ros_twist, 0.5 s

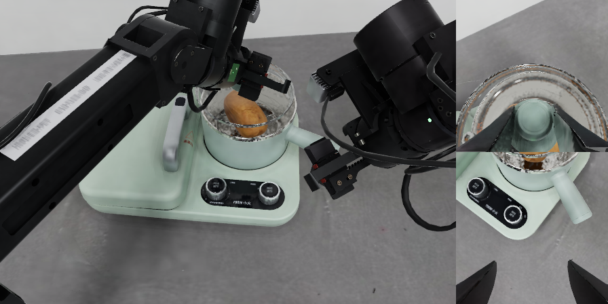R 331 -141 217, 36 19 -91, 45 -89 -1, 61. L 511 -49 209, 62 -43 -66, -57 -82 0, 30. Camera 73 16 607, 59 -5 -81, -9 -100 0

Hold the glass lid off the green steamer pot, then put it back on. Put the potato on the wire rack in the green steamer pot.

right_twist: {linear: {x: -0.001, y: 0.000, z: 0.001}, angular: {x: 0.00, y: 0.00, z: 0.00}}
right_gripper: {position: 0.061}
left_twist: {linear: {x: -0.001, y: -0.004, z: -0.011}, angular: {x: 0.01, y: 0.00, z: -0.02}}
left_gripper: {position: 0.000}
